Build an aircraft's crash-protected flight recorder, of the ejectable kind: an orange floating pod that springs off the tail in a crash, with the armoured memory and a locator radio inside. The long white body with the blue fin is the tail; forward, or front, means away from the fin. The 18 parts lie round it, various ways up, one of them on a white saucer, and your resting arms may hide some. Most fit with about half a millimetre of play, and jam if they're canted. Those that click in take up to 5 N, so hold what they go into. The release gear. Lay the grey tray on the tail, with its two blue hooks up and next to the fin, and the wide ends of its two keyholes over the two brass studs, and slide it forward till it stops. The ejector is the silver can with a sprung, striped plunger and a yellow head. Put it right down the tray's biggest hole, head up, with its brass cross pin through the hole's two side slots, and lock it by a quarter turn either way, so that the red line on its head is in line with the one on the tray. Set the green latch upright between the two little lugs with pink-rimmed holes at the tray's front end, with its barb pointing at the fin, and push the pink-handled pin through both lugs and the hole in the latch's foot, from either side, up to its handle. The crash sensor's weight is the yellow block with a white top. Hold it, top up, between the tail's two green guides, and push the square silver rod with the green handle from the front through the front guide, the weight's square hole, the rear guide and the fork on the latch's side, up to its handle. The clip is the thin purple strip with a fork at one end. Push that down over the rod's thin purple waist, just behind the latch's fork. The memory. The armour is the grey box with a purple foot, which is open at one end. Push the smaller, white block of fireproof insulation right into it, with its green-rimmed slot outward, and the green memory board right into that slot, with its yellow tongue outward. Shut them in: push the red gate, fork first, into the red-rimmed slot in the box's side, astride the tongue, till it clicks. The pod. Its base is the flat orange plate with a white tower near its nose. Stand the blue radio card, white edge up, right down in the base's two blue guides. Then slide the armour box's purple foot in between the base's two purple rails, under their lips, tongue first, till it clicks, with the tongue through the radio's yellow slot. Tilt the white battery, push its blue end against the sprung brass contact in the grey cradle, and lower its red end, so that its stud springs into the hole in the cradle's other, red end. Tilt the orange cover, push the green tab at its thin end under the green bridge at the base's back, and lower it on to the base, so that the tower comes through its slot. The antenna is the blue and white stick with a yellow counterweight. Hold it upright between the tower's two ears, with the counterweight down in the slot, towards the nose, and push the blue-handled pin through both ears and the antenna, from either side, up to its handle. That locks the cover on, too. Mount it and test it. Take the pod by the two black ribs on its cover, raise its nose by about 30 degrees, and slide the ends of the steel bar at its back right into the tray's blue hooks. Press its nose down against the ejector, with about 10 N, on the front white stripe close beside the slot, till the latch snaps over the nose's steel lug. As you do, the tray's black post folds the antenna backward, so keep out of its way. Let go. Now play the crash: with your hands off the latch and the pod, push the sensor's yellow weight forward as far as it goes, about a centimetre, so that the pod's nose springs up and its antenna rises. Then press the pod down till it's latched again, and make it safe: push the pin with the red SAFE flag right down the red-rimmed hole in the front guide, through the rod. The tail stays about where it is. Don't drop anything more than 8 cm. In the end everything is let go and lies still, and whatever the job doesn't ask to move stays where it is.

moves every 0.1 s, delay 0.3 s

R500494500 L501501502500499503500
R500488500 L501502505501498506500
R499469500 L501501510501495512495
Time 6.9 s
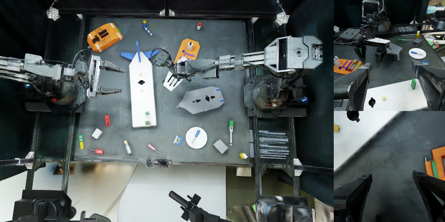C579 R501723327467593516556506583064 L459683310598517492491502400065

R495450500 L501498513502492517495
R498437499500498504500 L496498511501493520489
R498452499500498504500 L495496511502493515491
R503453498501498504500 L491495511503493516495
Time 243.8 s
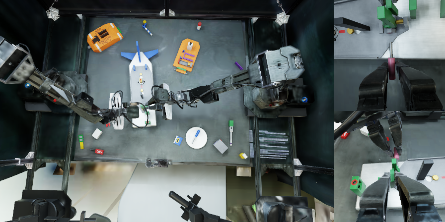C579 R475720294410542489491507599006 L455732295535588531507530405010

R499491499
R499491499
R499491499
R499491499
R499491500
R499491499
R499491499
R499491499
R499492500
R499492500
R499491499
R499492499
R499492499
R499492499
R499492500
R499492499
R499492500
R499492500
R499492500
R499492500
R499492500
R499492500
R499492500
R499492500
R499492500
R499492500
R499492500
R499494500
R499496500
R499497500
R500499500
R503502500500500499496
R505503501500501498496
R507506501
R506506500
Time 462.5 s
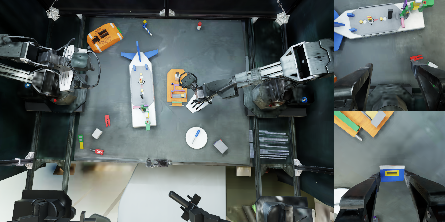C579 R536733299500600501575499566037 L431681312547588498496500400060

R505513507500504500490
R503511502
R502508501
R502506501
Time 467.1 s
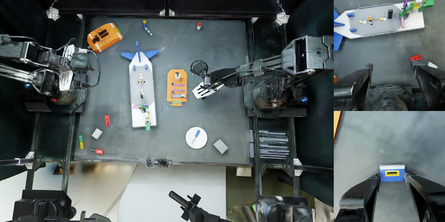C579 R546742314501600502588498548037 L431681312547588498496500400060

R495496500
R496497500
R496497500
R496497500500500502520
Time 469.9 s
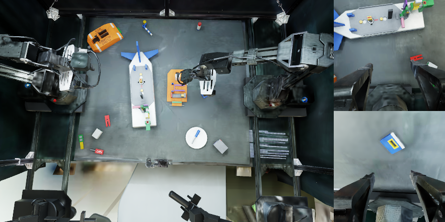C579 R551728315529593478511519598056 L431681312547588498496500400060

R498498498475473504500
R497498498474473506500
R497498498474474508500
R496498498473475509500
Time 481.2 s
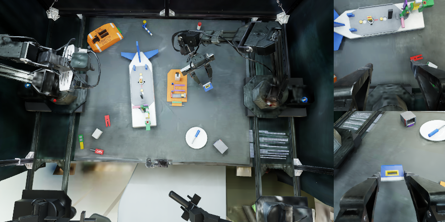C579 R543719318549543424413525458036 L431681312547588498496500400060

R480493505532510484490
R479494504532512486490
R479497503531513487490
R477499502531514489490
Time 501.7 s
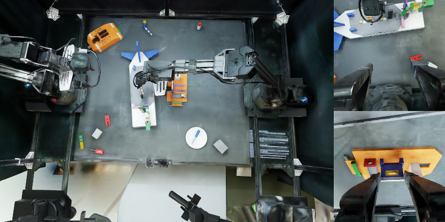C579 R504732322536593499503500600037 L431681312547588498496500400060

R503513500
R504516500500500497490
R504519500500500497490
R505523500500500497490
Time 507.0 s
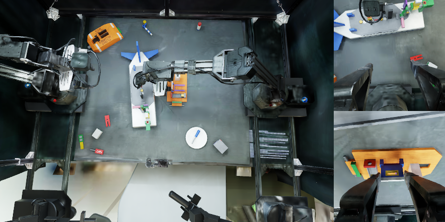C579 R504732322537593499503500600036 L431681312547588498496500400060

R500497500
R499497500
R499497500
R499497500
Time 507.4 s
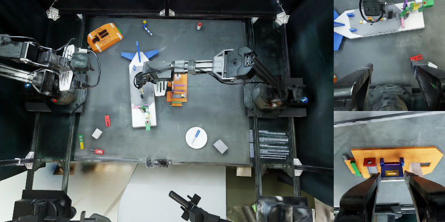C579 R504732322538592499503500600036 L431681312547588498496500400060

R499497500
R499497500
R499498500
R499497500
R499498500
R499498500
R499498500
R499498500
R499498500
R499498500
R499498501
R499498500
R499498500
R499498500
hold
R499498500
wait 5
R500501500
R500503500
R500504500
R500506500
R501506500
R502508499
R502510499
R503511500
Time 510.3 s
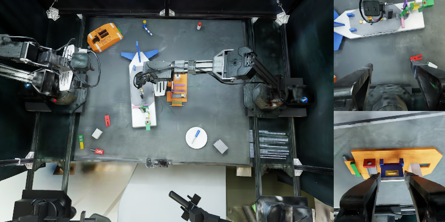C579 R504732322537593499503500600036 L431681312547588498496500400060

R505514500
R506517499501500498490
R507519499501500497490
R508517498501500496490
R508517499500500496490
R508518499500501496490
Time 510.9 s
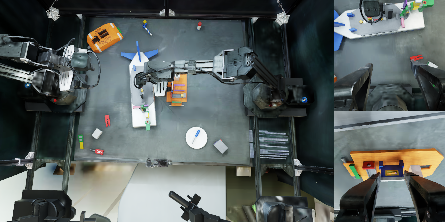C579 R504734322536593500503499600036 L431681312547588498496500400060

R507518498500500496490
R507516498500500496490
R508516499500500496490
R508518499500500496490
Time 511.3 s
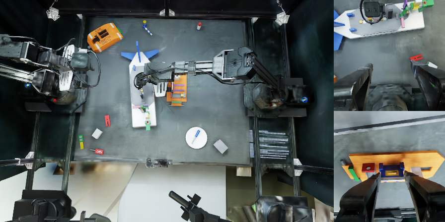C579 R504735322536593500503499600036 L431681312547588498496500400060

R508520499500500496490
R500500500500500500490
R500500500
R501502500
R501502499
R501502500
R501502500
R501502499
R501502500
R501502500
R501502500
R501502500
R501502500
R501502500
R501502500
R501502499
hold
R501502500
R501502500500500499520
R501502500500500499520
R501502500500500499516
R502502500
R502502500
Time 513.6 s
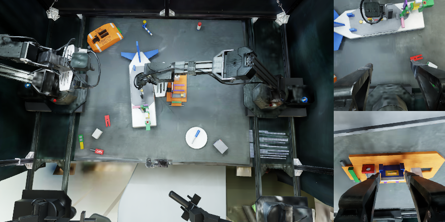C579 R504736322536593500503499600046 L431681312547588498496500400060

R502502500
R502501500
R502499500
R502497500
R502487500
R501477501501501499500
R502467508506507499500
R503459515510512500500
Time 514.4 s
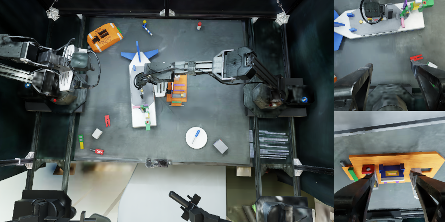C579 R504736322536593500503499600055 L431681312547588498496500400060

R506463525517520500500
R509468533522526500500
R511474539525529500500
R511477541526529501500
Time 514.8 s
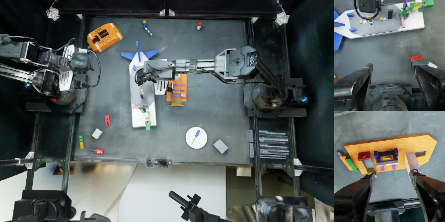C579 R506728324540592504513490599055 L431681312547588498496500400060

R512480540527529502493
R513482540527528502493
R514485540528528503491
R515488540528528504494
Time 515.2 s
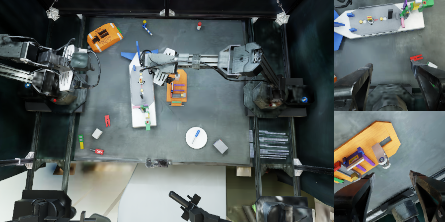C579 R510721336544588517545462581053 L431681312547588498496500400060

R516490541529527505492
R517492541530526505495
R518495543531525506493
R518497543531524507495
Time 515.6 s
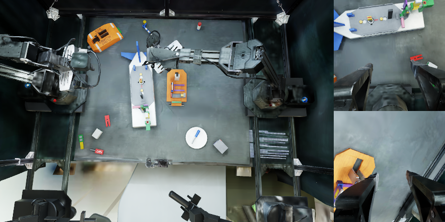C579 R515718348549582530569442544042 L431681312547588498496500400060

R518499545532523508500
R519502546533522508500
R520506547533520508500
R521512547533519508500
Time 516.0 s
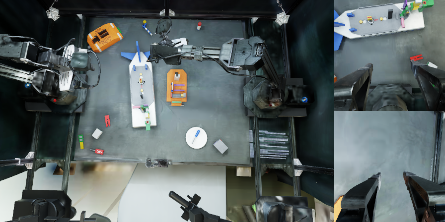C579 R520718362554572543581441498035 L431681312547588498496500400060

R523520549534517508500
R525523550534516508500
R525527548532513508500
R524530545530511507500
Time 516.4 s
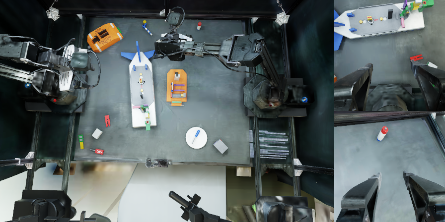C579 R525720377557560556582463456034 L431681312547588498496500400060

R518524532520507504500
R513517520512504501500
R507508509506501499500
R506505504503500498500
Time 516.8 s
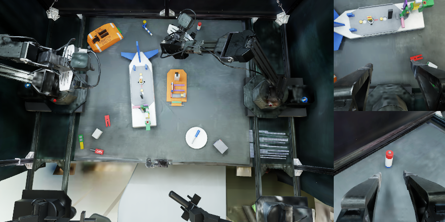C579 R532729393560544567576495435034 L431681312547588498496500400060

R505504502502501497500
R504502502501501497500
R504502502501501497500
R504502502
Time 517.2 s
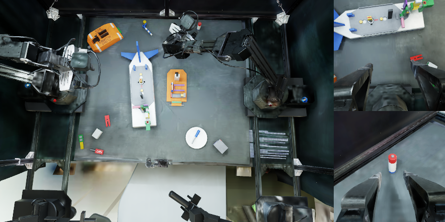C579 R534731396560541569575501434034 L431681312547588498496500400060

R504501503
R504502502
R504502502
R504502502
R503502502
R503502502
R502500502
R502500502
R502500503
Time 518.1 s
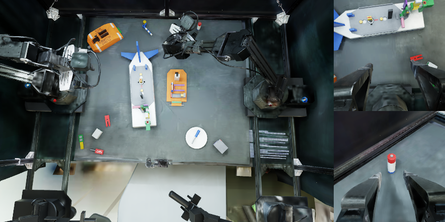C579 R534732396561540568575500433034 L431681312547588498496500400060

R502500503
R502500502
R502500503
R502500502
R502500503
R502500502
R502500502
R502500502
R502500503
R502500502
R501500502
R501500502
R501500502
R503503503501499500500
R505505505
R508511508501498500500
R511513510501497499500
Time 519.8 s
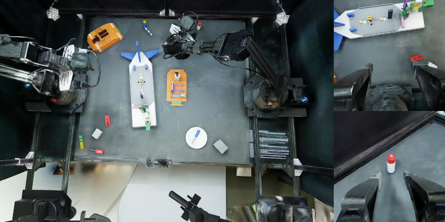C579 R535732396561539569575500434034 L431681312547588498496500400060

R512514510
R508510506
R507509505
R507509504
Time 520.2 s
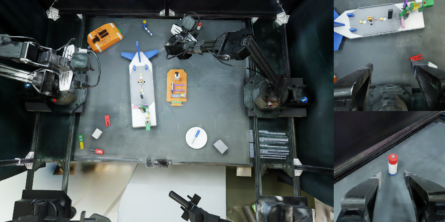C579 R536735398559539571577501436034 L431681312547588498496500400060

R507510505
R507510505500500499500
R508510505
R507507504
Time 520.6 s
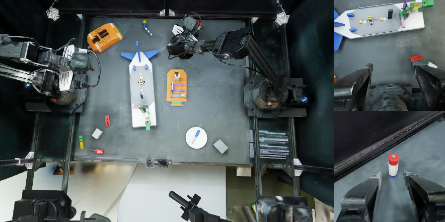C579 R538737400558539572578501437034 L431681312547588498496500400060

R506506503
R505506503
R505505502
R504503502
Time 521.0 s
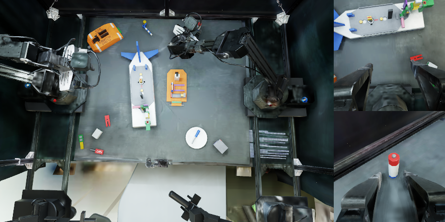C579 R539739401558539572578501437034 L431681312547588498496500400060

R504503501
R504503501
R504503501
R504502501
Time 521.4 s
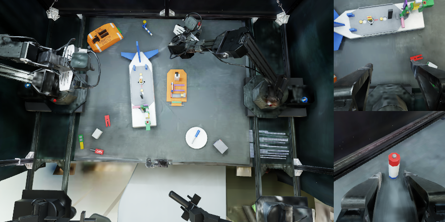C579 R539740402558539572578500437034 L431681312547588498496500400060

R504502501
R503501501
R503501500
R502501500
R502501500
R502501500
R502501500
R502501500
R502501500
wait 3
R500501500500500500466
R500501500500500500466
R500501500500500500481
R500500500500500500487
R500500500500500500487
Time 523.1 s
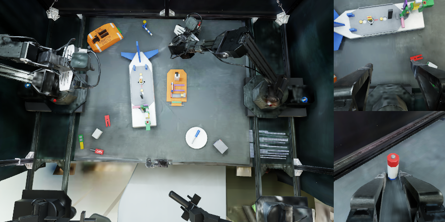C579 R540741402558538572578500437017 L431681312547588498496500400060

R500500500500500500487
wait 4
R500497500
R500494500
R500480498499500500490
R498466497498499500490
R492454486492495499490
R486448475485492498490
R480454461478487496490
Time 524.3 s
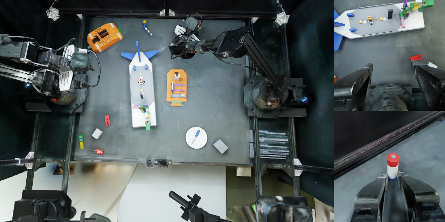C579 R541739401559538571577498437014 L431681312547588498496500400060

R475460451474483494490
R476469446472481494490
R477473446471480494490
R479478447472478494490
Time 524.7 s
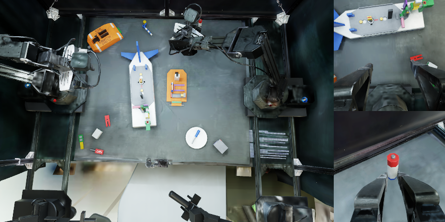C579 R538726393555550567582480447014 L431681312547588498496500400060

R480480449473477495490
R481484449474476495490
R482487450474475495490
R482490450475474496490
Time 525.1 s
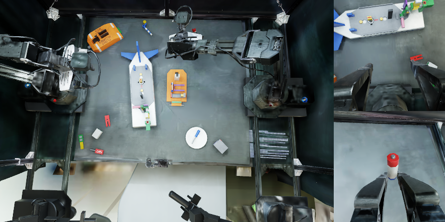C579 R531719375547567558588456481014 L431681312547588498496500400060

R482492451475473497490
R482494451476471499490
R482496451477471500490
R482499451478470501490
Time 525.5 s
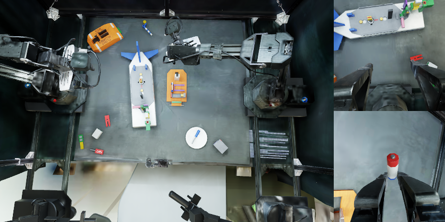C579 R527717358538581545582448523014 L431681312547588498496500400060

R482501450478469501490
R482503450478469503490
R482504450479469504490
R482506450480469506490
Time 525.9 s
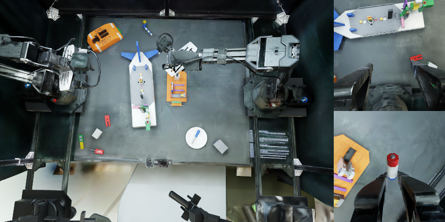C579 R522719343529591531564458564014 L431681312547588498496500400060

R482508448480468507490
R482513450481470508490
R483516453483472508490
R487518465488480507490
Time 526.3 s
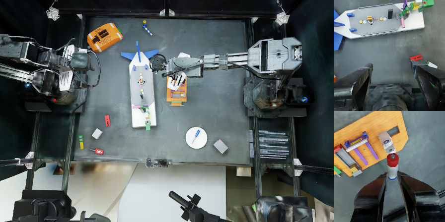C579 R517723327519597515534479592014 L431681312547588498496500400060

R491521476493488505490
R494518486496494503490
R495511491498496502490
R496505493499497502490 L506496505500497500500
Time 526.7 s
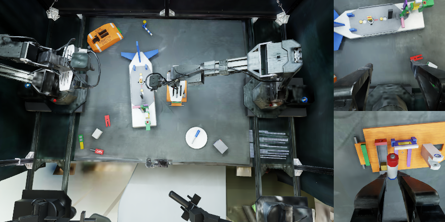C579 R513729315509600502506497600014 L431681312547588498496500400060

R497503493 L512492509500494499500
R497502493 L528480523501486496500
R497500493 L541471535502479493500
R497500494 L548467546503475492500
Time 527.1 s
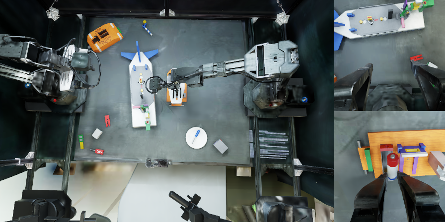C579 R513733313508600501504499600014 L432681312547588498497500400060

R497500494 L550465551504474491500
R497500494 L549467557504475491494
R497501494 L547468560504475490494
R496500494 L542470565504475490493
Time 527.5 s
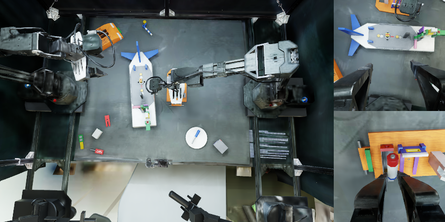C579 R513733313508600501504499600014 L446673324551585512521501402060

R496500494 L539471567505476490500
R497500495 L537474561501477492494
R498500496 L536478555497478493500
R499499498 L539492532487480498494
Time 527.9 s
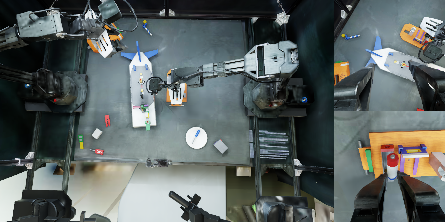C579 R513733313508600501503499600014 L463664344552580531550501413052

R499499499 L541504513478482502500
R499499499 L544519494471484505495
L545528485468485507500
L542538479468486510500
